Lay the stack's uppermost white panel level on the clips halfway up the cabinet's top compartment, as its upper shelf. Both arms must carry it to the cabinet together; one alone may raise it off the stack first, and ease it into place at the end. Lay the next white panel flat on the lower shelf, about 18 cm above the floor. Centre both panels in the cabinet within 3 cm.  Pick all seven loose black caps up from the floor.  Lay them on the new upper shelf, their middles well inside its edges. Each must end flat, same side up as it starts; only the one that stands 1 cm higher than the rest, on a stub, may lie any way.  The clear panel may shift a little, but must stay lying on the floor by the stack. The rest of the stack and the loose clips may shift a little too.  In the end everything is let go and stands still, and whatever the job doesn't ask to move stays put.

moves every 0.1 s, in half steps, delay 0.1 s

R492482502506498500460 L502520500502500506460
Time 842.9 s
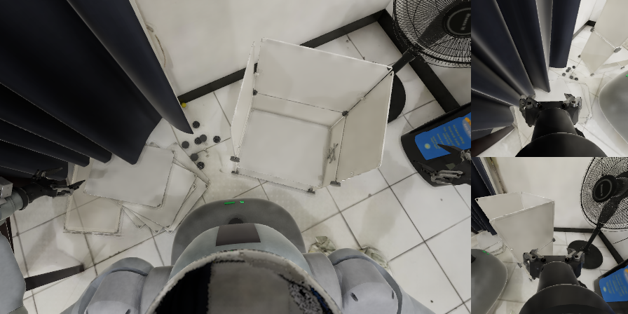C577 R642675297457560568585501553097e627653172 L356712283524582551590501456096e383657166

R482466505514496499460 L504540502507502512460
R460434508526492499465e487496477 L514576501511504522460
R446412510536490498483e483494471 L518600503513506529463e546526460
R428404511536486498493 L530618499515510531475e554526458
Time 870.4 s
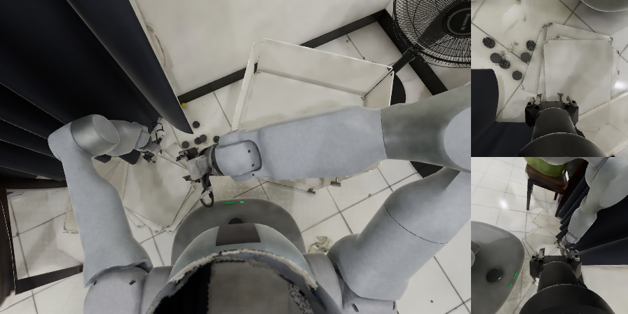C577 R457678281442581506464468588050e573560274 L402794318496600496457495410049e411633288

R494492504 L489554513
R496494504 L496538508
R496494504e515518513 L500530504
R496494504e513518513 L500516502
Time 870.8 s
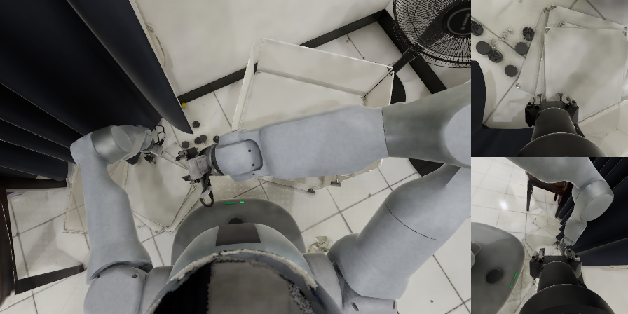C577 R457677281442581506464468588050e575562276 L399804319495600496458494410049e414646287

R494492502 L500504500
R494494504
R496496504
R496496502
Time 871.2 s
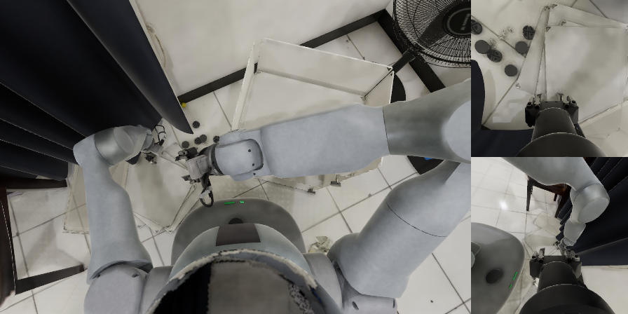C577 R457677281441581506465468588050e576564277 L399805319495600496458494410050e414647287

R498496502
R498498502
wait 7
L497500484
L493498468
L490498448
L485500439
L485500437
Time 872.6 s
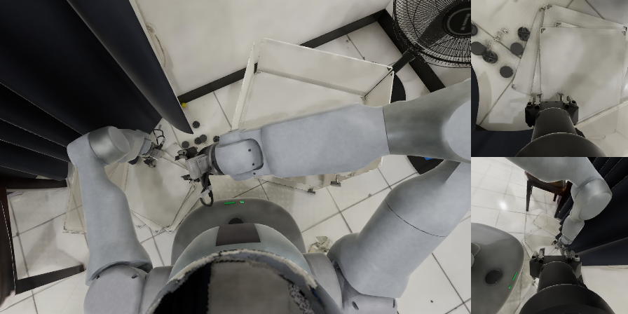C577 R457677281441581506465468588050e576564277 L398805314495600497458495410050e412644286

L485502435
L488502447
L490500458
L493500472
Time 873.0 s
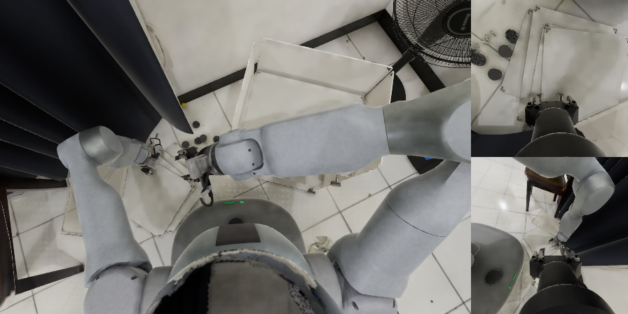C577 R457677281441581506465468588050e576564277 L396805305495600497458495410050e409642285

L495500484
L496500492
L496500494
L496500494
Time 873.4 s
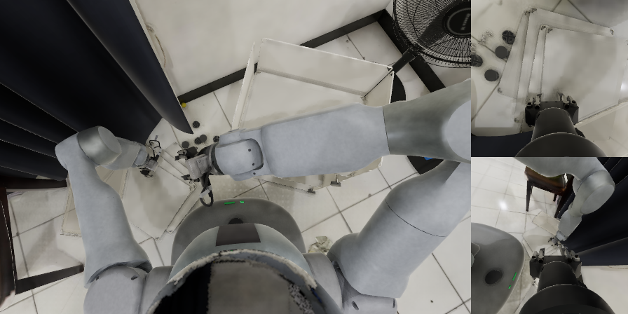C577 R457677281441581506465468588050e576564277 L396805303495600497458495410050e408641285

L496500494
L496500494
L496500494
L496500494
L498500496
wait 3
L500480496
L500458494
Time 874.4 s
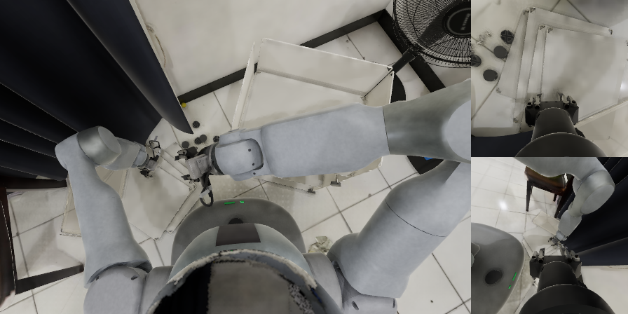C577 R457677281441581506465468588050e576564277 L395804302495600496458494410050e407639285

L493426480508498494480
L490406462513498487480
L478404421519494479486
L482412401525492471500e381410393
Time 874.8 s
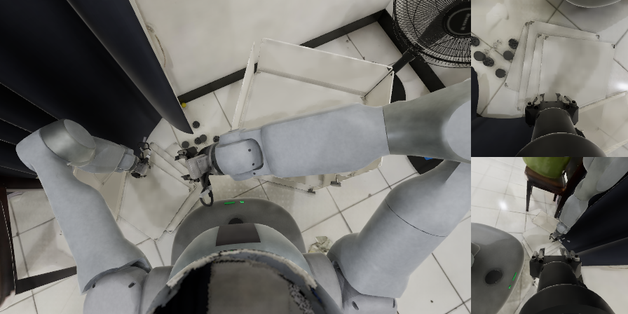C577 R457677281441581506465468588050e576564277 L392788298501600505458505409033e397624279

L473422379525490469500e376432363
L475428385529490467500
L465440389531486471500
L453450388529480473500
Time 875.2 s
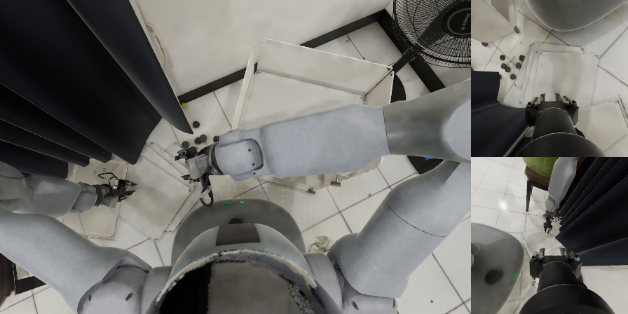C577 R457677281441581506465468588050e576564277 L386772275522594526467533412030e375611253

L443482390535484482500e443532354
L425512397542490494500e448568326
L425528399542492500500
L420532412544492504500
